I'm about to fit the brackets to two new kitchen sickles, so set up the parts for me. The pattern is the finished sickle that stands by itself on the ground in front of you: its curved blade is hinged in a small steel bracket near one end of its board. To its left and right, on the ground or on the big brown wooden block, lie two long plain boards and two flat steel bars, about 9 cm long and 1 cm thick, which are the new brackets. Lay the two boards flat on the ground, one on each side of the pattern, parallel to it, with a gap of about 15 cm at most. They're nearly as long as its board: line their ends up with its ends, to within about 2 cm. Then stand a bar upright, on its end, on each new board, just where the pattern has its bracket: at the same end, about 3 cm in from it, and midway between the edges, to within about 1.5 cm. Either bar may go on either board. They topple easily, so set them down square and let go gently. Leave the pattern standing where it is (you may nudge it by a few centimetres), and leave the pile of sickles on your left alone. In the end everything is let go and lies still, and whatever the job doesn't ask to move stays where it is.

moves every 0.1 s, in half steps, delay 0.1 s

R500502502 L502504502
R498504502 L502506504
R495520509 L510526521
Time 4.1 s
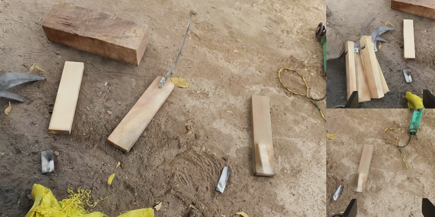C557 R647650357498589546600500505088 L382648348498588547600499504088

R490534515 L516544536
R481564530498502500500 L527578565496502500500
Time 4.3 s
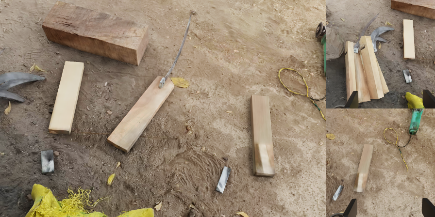C557 R647651358498589547600500505088 L382650349498588547600499504088

R473590541496504500500 L538606589
R464618554496506500500 L548632610494502501500
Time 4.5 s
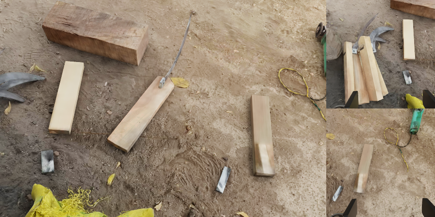C557 R646655360498589546600500505088 L384655353499589546600499504088

R457640564494506499500 L555650623494502501500
R452654571494506499500 L560660631494502501500
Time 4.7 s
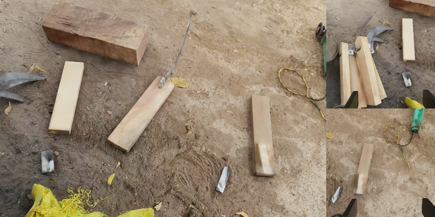C557 R644660362499589545600500504088 L386660358499589546600499503088

R449662575494506499500 L564666634494502501500
R449668577494506499500 L565668636494502501500
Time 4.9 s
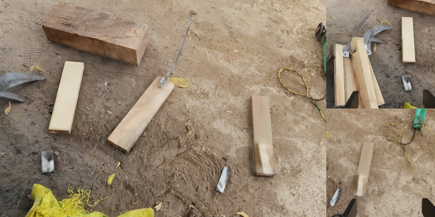C557 R641671367499590544600500502088 L390672368499590544600500503088

R449670577494506499500 L565670638494504501500
R447670577494506499500 L565670638494504501500
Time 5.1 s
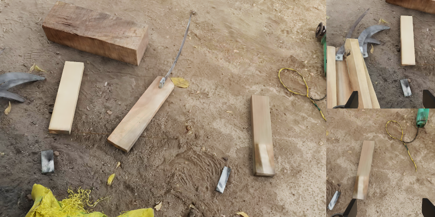C557 R638681372500590543600499501088 L394682376499590543600500502088

R447670577494506497500 L565670638494504501500
R447670577494506497500 L563672638494502501500
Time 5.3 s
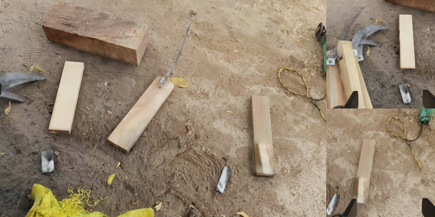C557 R636689376501591542600499500088 L396690382499591542600500502088

R447672577494506497500 L563672638494502501500
R447672575494508499500 L563670640496502504500
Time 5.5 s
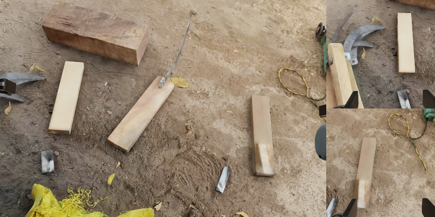C557 R632701382502591541600499498088 L401702393499591540600501501088

R447672575494508499500 L563670640496502504500
R447672575494508499500 L563670640494502501500
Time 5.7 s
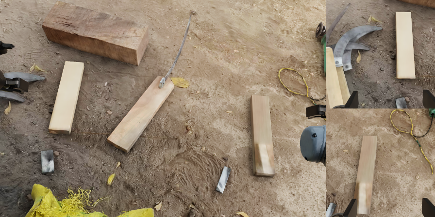C557 R629712386503592539600498497088 L405713401499592539600501500088

R447672575494506499500 L563670640494502501500
R447672577494506499500 L563670640494504501500
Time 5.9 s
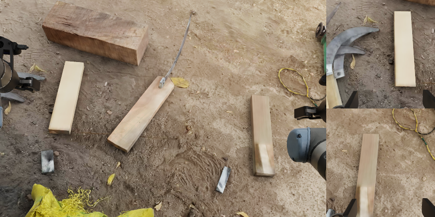C557 R626722391503592538600498495088 L408723409499592538600502500088

R449672577494506499500 L563672640494504501500
R449670577494506499500 L563672640494504501500
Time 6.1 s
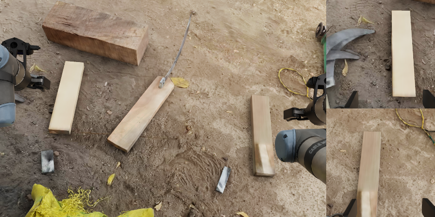C557 R623732395504593537600498494088 L412733418499593537600502499088

R449668579494506499500 L563672640494502501500
R452660573494506499500 L561668636494502501500
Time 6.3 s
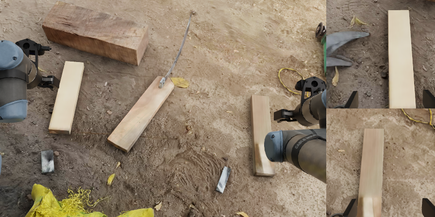C557 R620742400505593536600498493088 L416743426499593536600502498088

R452652569496506500500 L560664633
R459628558496506500500 L552644614496502502500
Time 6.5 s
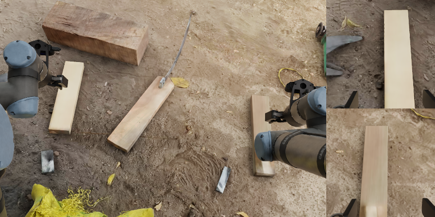C557 R617752404505594534600498492088 L419753434499594534600502498088

R466606549 L545624600
R476574534 L532590572
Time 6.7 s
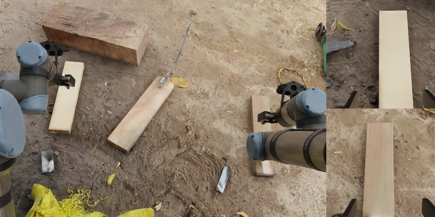C557 R615760408506594534600497490088 L422761441499594534600502498088

R483550524 L523562549
R490528515 L513536528
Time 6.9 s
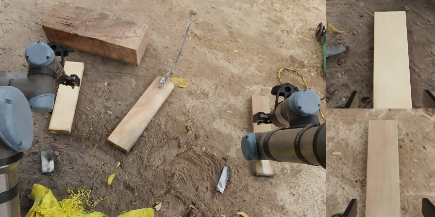C557 R613764410506594533599497490088 L424766446499594534600503497088

R495516509 L508520515
R497508506 L503510506
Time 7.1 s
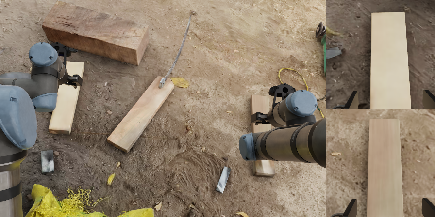C557 R613765410506594533599497490088 L425768447498594533600503497088

R498504504 L502506504
L502504502
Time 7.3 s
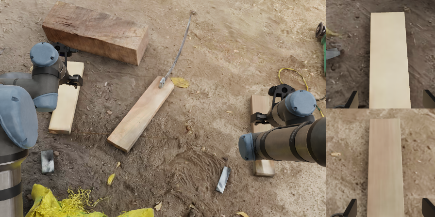C557 R613766411506594533599497490088 L425768447498594533600503497088

hold
hold
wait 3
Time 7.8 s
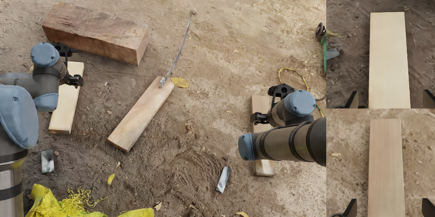C557 R612766411506594533599497490088 L425769447498594533600503497088

hold
R500502498 L498502500498500500500
R500504498498500500500 L500504500
R500520500492500499500 L500520500492500499500
R502536500488500499500 L500536502488500501500
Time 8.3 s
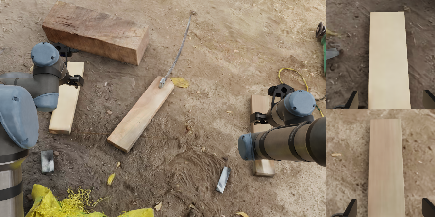C557 R612766411506594533599497490088 L425769447498595533600503497088

R502558500484500498500 L500558502484500500500
R502574500482500500500 L500574504482500500500
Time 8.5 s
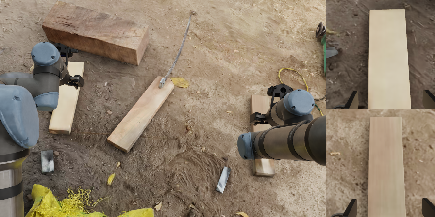C557 R612769411506595530599497490088 L425772448498595530600503497088

R502578500484500500500 L502578502484500500500
R504578498488502501500 L502578502488500499500
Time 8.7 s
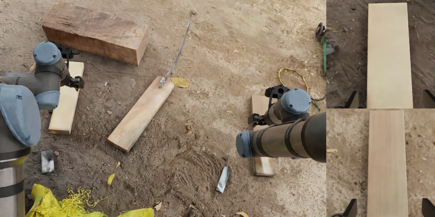C557 R612773411506596527599496490088 L425776448498596526600502497088

R502566498492502499500 L500566502492500499500
R502554498 L500552500
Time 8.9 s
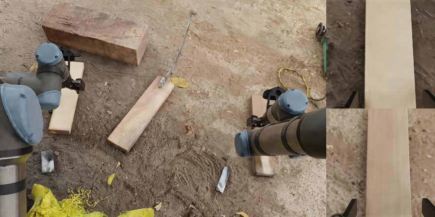C557 R612778411507597524599496490088 L425781448498597524600502497088

R502536500 L500536500
R502524500 L500524500
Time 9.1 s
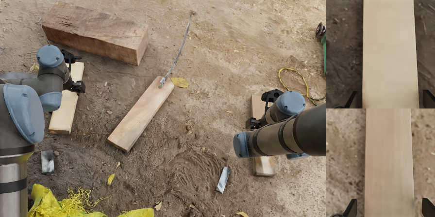C557 R613781411507597524599496489088 L425784448499597523600502497088

R502514500 L500514502
R500508500 L500506502
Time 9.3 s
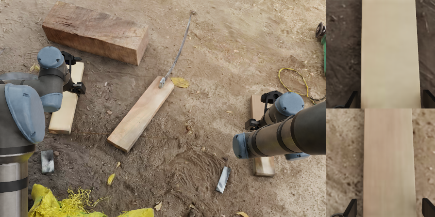C557 R613782411507597524599495489088 L425785448499597523600502497088

hold
hold
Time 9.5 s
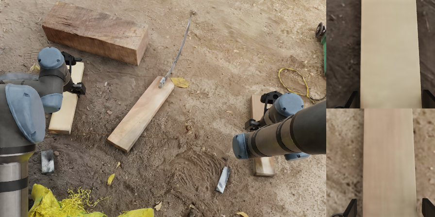C557 R613782411507597523599495489088 L425786448499597523600502497088

R500500500500500500460 L500500500502500500460
R500498500500500500460 L500500500502500500460
